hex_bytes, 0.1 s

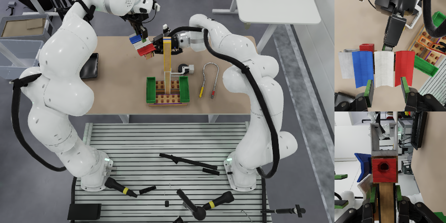R -112 847 773, -97 -2 -25, -2 100 1, 32. L -139 751 755, 8 100 2, 57 -3 -82, 50. Camera 1043, -1 91 41, 100 1 0

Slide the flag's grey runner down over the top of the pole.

800800800800800800FE17B882E7B07A68A0781C2F
